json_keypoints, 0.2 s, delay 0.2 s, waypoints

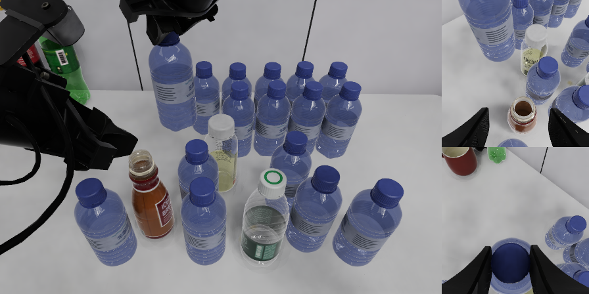R 415 58 280, 47 44 -76, 68 -74 0, 29. L 281 110 221, 55 -41 -73, -60 -80 -1, 53. Camera 34 -16 440, 72 0 -70, 1 -100 1
{"right": {"points": [358.5, 5.4, 371.8, 398.7, 76.1, 280.2, 432.1, 39.8, 280.1]}, "left": {"points": [214.4, 159.1, 308.3, 259.1, 81.1, 220.9, 302.7, 139.1, 221.6]}}

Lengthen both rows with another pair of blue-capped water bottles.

{"right": {"points": [384.4, 0.2, 324.4, 440.1, 65.6, 239.3, 459.4, 42.0, 239.2]}, "left": {"points": [206.3, 162.6, 294.3, 246.3, 87.0, 202.5, 290.3, 145.2, 202.8]}}
